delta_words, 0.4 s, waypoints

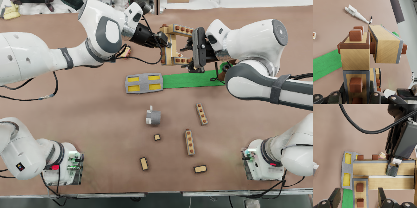R 103 640 435, -59 75 30, -7 -41 91, 59. L 35 657 507, 77 63 7, 62 -72 -30, 31. Camera 1032, -1 94 35, 100 1 0

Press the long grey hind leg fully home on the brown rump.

R right 3 up 80 away 95 tipaway 1 cw 5 tipright 7 L up 1 near 1 tipaway 0 close 31
